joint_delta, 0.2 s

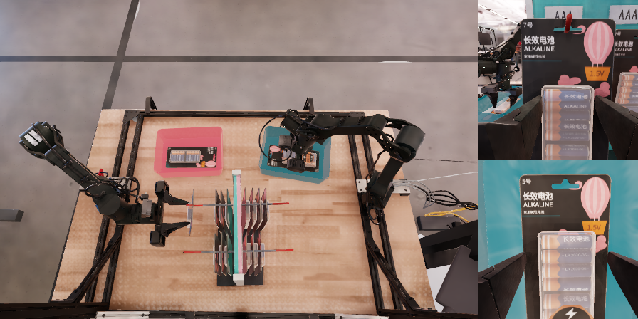R joints -34 100 54 -33 -5 -26, 175 -184 24, 4 23 -97, 99 -14 1, 79. L joints -39 62 15 47 -41 1, -104 156 230, 4 -100 3, -100 -4 -1, 50. Camera -312 -7 1026, 42 2 -91, 1 -100 -1

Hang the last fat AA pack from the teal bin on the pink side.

R500505497508501502496 L524571495611525523459
